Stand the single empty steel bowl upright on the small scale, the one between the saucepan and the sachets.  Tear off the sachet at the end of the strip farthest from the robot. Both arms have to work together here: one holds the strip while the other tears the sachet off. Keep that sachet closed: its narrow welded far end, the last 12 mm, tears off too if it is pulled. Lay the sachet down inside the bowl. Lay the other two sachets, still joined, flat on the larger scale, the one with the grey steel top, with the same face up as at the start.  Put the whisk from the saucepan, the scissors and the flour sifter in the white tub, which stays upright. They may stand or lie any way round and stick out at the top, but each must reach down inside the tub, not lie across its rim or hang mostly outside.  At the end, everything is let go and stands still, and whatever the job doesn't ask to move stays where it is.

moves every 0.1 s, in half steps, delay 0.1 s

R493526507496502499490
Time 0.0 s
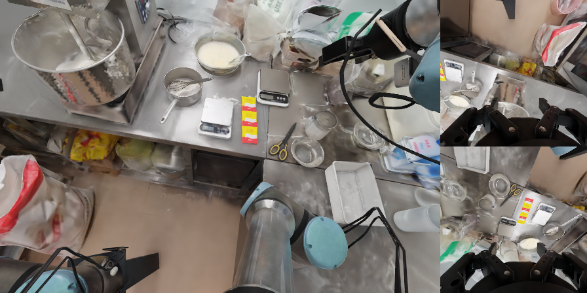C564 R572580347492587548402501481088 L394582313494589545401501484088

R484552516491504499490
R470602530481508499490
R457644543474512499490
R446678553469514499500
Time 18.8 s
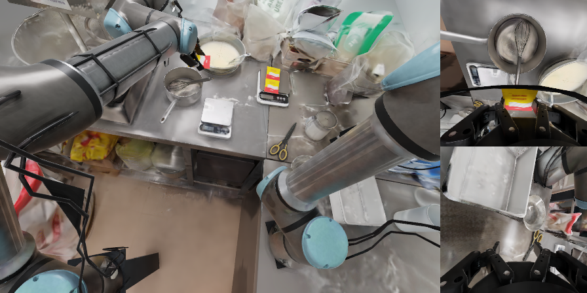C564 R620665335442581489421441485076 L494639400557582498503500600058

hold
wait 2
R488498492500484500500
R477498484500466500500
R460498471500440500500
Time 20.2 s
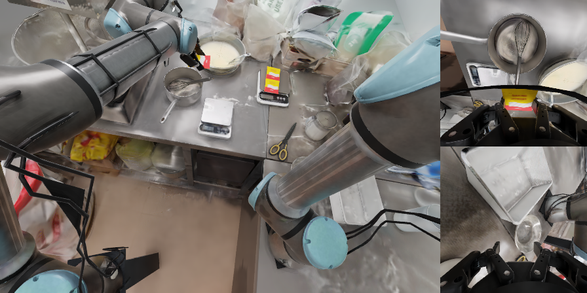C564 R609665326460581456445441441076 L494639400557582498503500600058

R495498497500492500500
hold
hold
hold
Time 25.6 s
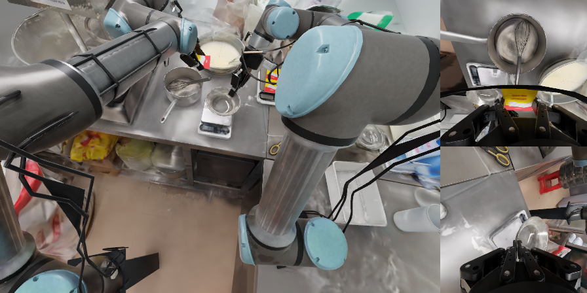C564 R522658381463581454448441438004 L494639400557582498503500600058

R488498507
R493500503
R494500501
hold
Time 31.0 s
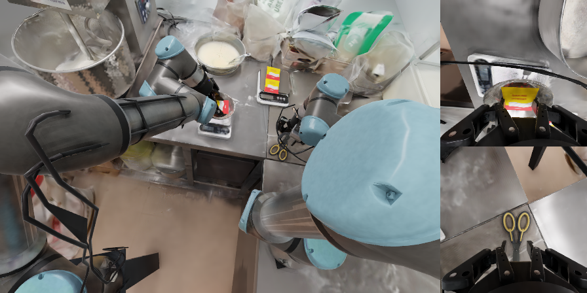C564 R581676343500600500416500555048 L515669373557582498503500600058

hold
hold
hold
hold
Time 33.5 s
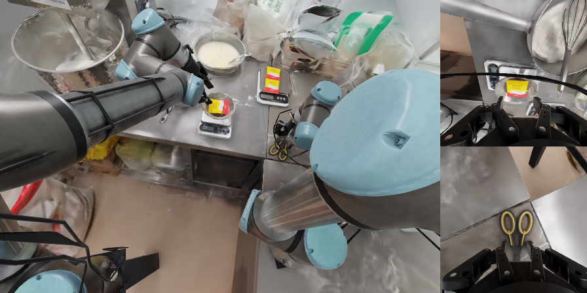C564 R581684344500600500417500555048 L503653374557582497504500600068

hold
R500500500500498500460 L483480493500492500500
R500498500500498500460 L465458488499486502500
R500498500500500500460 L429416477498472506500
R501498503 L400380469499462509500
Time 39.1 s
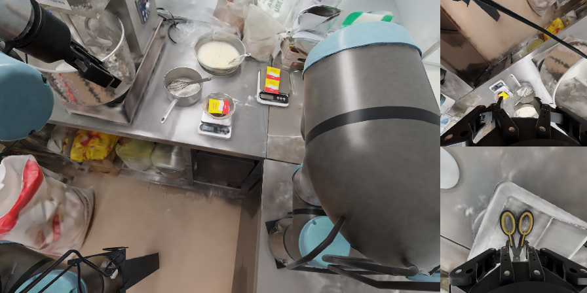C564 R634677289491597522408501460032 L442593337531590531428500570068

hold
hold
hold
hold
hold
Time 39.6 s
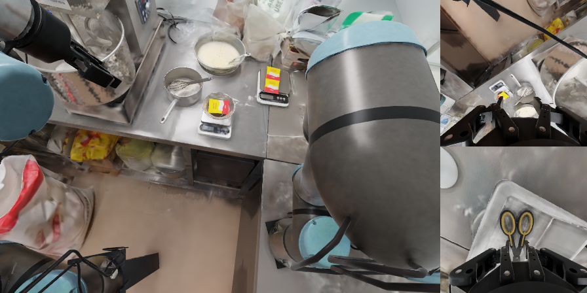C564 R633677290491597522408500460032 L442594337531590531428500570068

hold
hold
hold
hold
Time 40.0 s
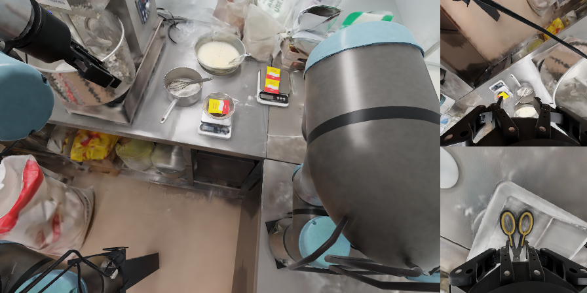C564 R634677289491597522408500460032 L442594337531590531428500570068

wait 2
R501502498500502500540
R501502498500502500540
R500480500500502500540
R498458499500500500540
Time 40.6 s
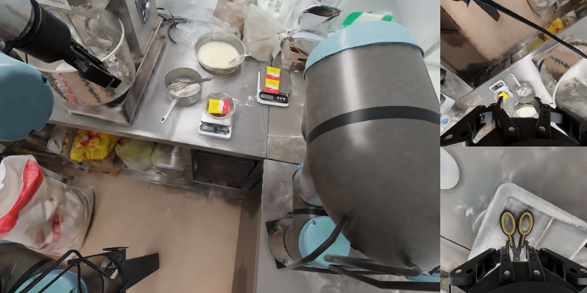C564 R634677289491597522408501461038 L442594337531590531428500570068

R497426501499500502540
R500402500500500500535
R495382526498490499521
R491372549497482498515
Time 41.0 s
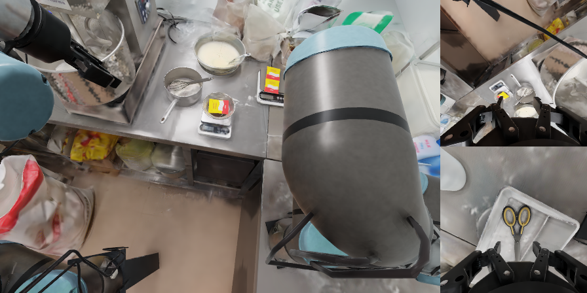C564 R634669289491597522408500461075 L442594337531590531428500570068

R483392601493462493510
R477418646491444489500
R473442681487430487500
R469460705487422484500
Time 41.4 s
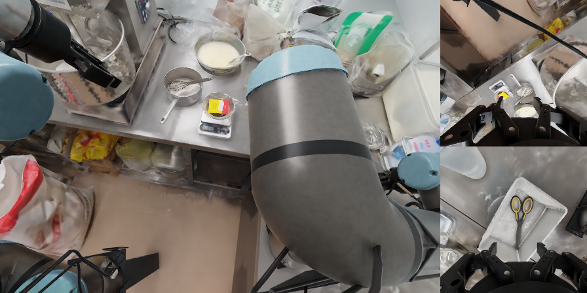C564 R633656299491598519414502449087 L442594337531590531428500570068

R468470717485418483500
R466474723485416483500
R465478725485416483500
R464478726485416483500
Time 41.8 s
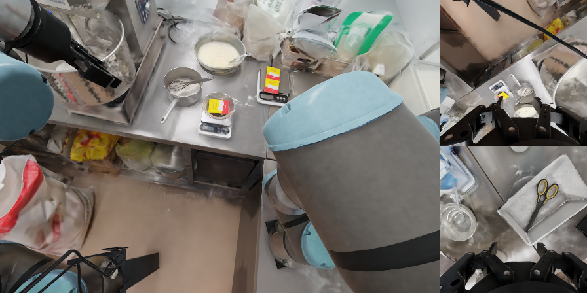C564 R629652328493599509440503420087 L442594337531590531428500570068

R466498706487422484500
R466516687488428485500
R471538637491448489500
R477554593494466491500
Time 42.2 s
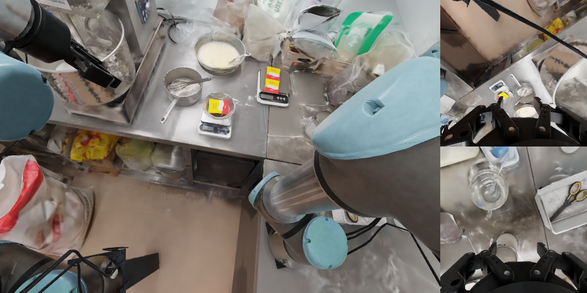C564 R626651349497600502464501407087 L442594337531590531428500570068

R485546555496482495500
R490534529499490497500
R496520514
R497510508
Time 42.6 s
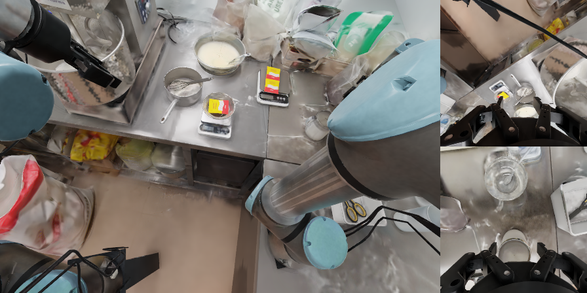C564 R624657358500600500475500403087 L442594337531590531428500570068

R496506502
R497504501
hold
hold
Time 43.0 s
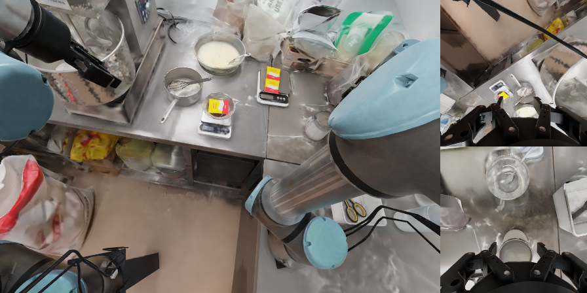C564 R624657358500600501475501403087 L442593337531590531428500570068

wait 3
R499520502
R498542503
R487550508
R476552511
R465540513
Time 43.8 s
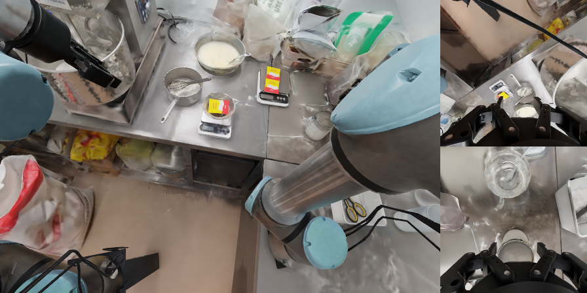C564 R623661359500600501476500403087 L442593337531590531428500570068

R456528512
R464516510
R474510507
R485504504
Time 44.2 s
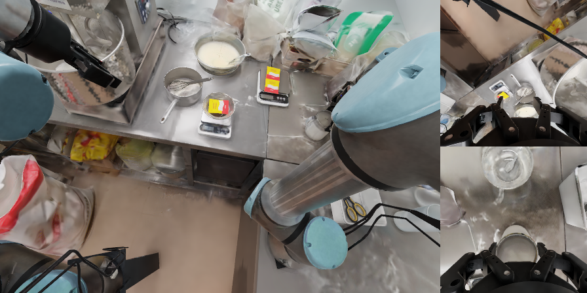C564 R618665360500600501476500403087 L442593337531590531428500570068

R493502503
hold
hold
hold
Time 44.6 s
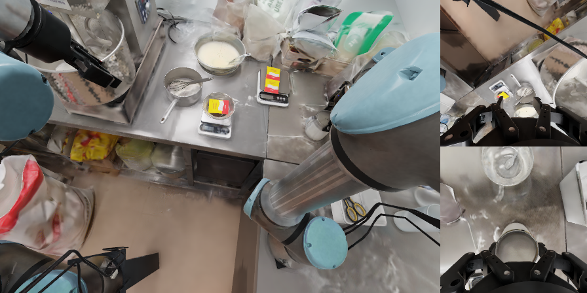C564 R617666361500600501476501403087 L442593337531590531428500570068

hold
R503500499497500501460
R503498499497500501460
R501496498497500501460
R500496500
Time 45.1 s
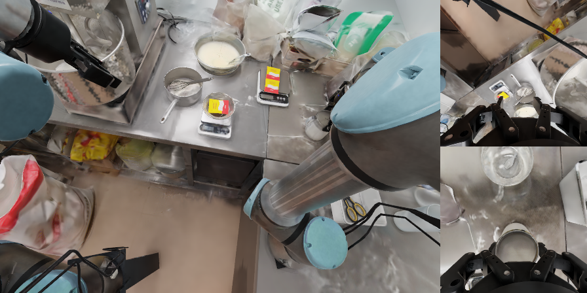C564 R617666360500600500475500403085 L442593337531590531428500570068

R500472500500500500460
R500448500500500500460
R511416473503500499460
R521390447503498499490
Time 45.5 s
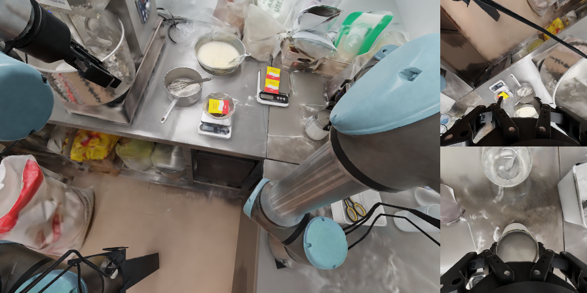C564 R617663360500600499475499403083 L442593337531590531428500570068

R539388399503496499490
R554392358501494498490
R565402327500492500490
R570410306500492500490
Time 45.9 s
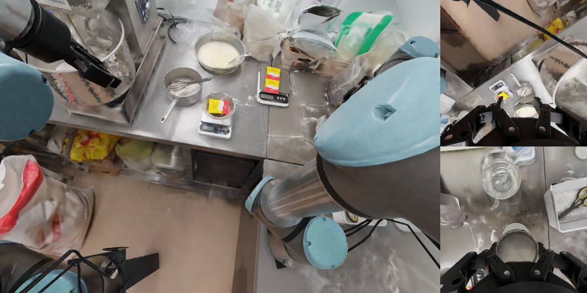C564 R623649348500600500477500403083 L442593337531590531428500570068

R572414298500492500490
R573418294500492500490
R568440305502492501490
R563462316502492501490
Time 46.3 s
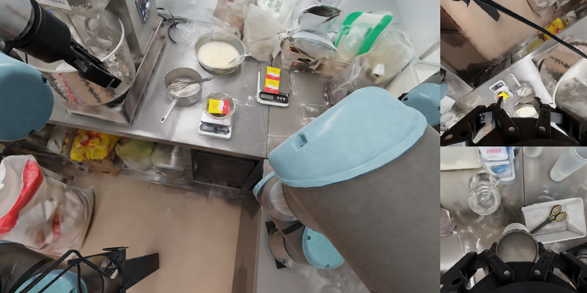C564 R631639326500600500480500402083 L442593337531590531428500570068

R550496353502492501490
R537522387501494498490
R523526426
R513522458
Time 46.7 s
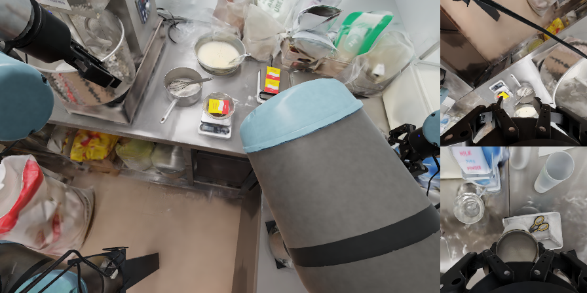C564 R638637308499600500483500401083 L442593337531590531428500570068

R507514478
R503508488
R502504494
hold
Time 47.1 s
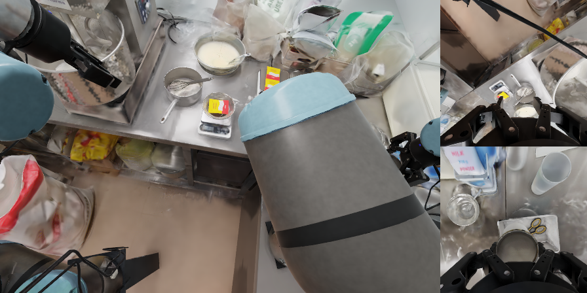C564 R639640304500600500484500401083 L442593337531590531428500570068

hold
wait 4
R499528502
R498558503
R498586503
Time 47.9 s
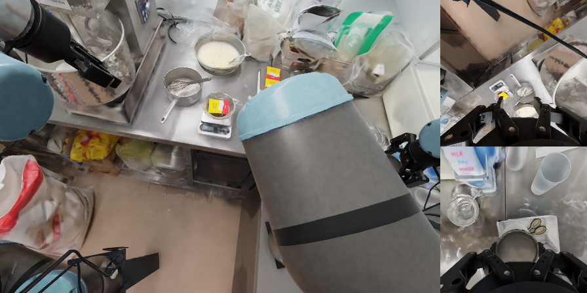C564 R639641303500600500484500401083 L442593337531590531428500570068

R497606505
R496602502
R496594502
R497582501
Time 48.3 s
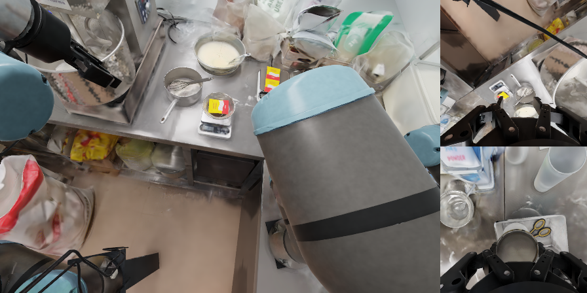C564 R639653304500600500484500401083 L442593337531590531428500570068

R497574501
R497552501
R499536502
R499520502
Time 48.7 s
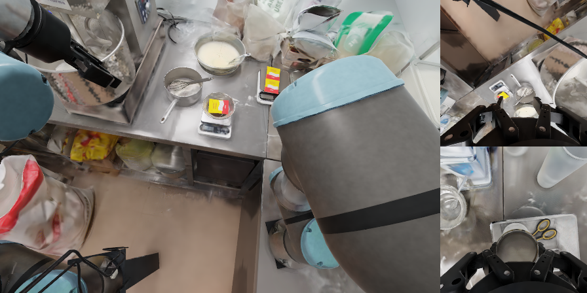C564 R639660304500600500484500401083 L442593337531590531428500570068

R499510502
R499506502
hold
hold
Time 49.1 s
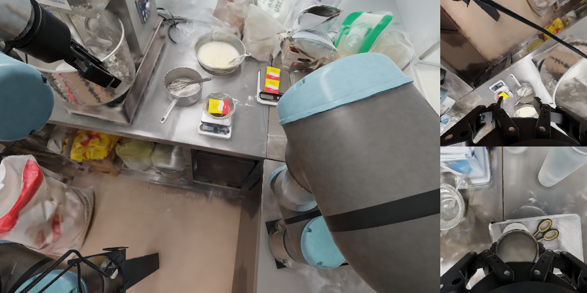C564 R639662304500600500484500401083 L442593337531590531428500570068

hold
hold
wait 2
R501498498500500500514
hold
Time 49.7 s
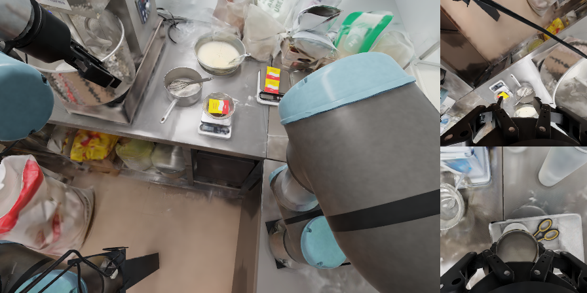C564 R638662304500600500484500401083 L442593337531590531428500570068

hold
hold
R500474500
R500452500
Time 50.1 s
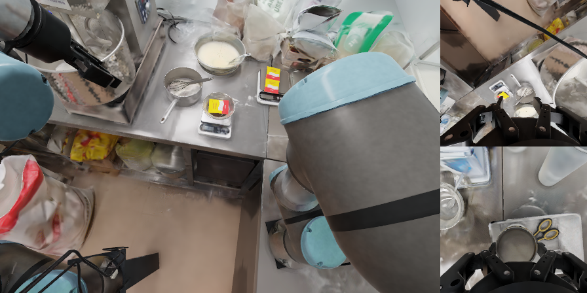C564 R638662304500600500484500401087 L442593337531590531428500570068

R491418506
R482392512
R435406543
R389430575
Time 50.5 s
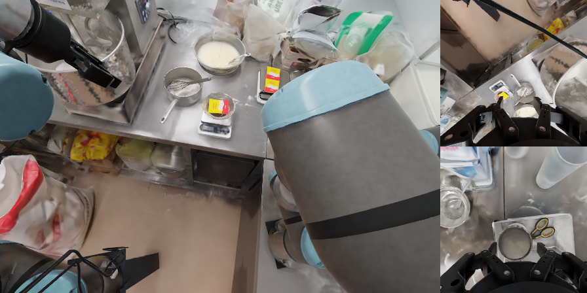C564 R638654305500600500484500401087 L442593337531590531428500570068

R350456602
R325476618500498500500
R310486626
R302492630
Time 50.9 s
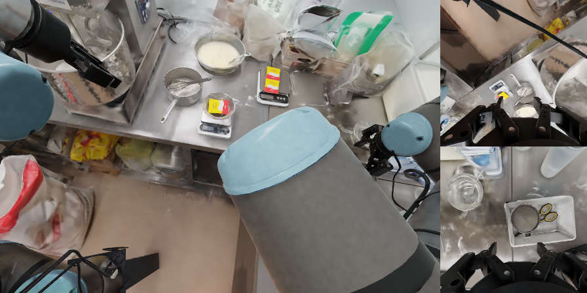C564 R622647316500600500484500401087 L442593337531590531428500570068

R300494631
R297496631
R296496633500498500500
R296496633
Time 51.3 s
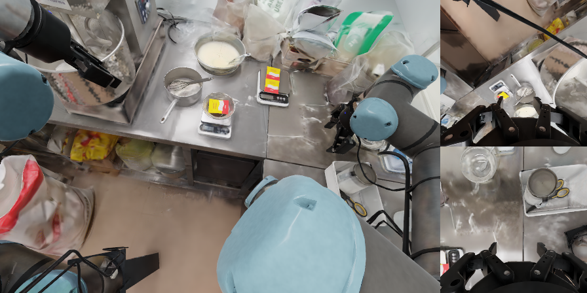C564 R599646332500600500485500401087 L442593337531590531428500570068

R296496633
R296496633
R296498633500498500500
R295498634
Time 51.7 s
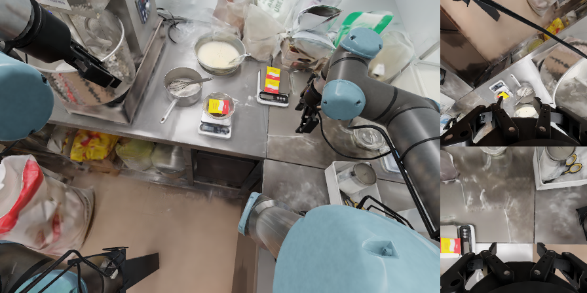C564 R575645348500600500485500401087 L442593337531590531428500570068

R295498634
R295498634
R293498633500498500500
R293500633
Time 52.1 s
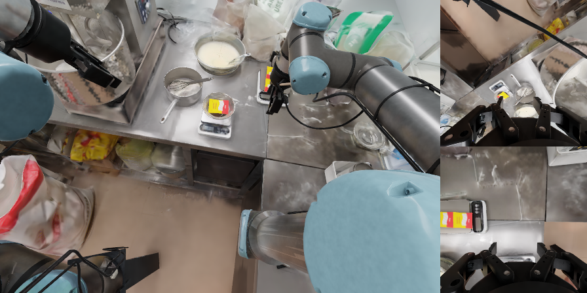C564 R548644366500600500486500401087 L442593337531590531428500570068

R293500633
R294500632
R296500633499498502500
R296502633
